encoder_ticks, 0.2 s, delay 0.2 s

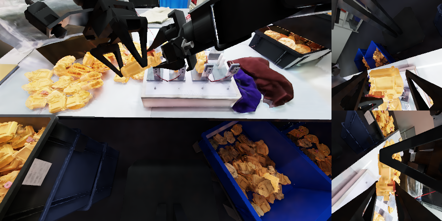R joints -103 32 102 -118 -33 19 13, 462 56 775, 15 84 -53, 44 42 79, 34. L joints 103 -42 -91 111 -36 -38 81, 421 105 780, -51 -37 -78, 33 75 -57, 87. Torso joints 140. Base. Camera 219 27 935, 50 0 -86, 0 -100 0
871,2413,3208,706,1676,2265,2193,34,3215,1566,1009,3314,1642,1613,2974,87,140,0,0,2048

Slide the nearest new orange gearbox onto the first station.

871,2413,3208,706,1676,2264,2193,15,3260,1562,989,3282,1646,1647,3014,88,140,0,0,2048
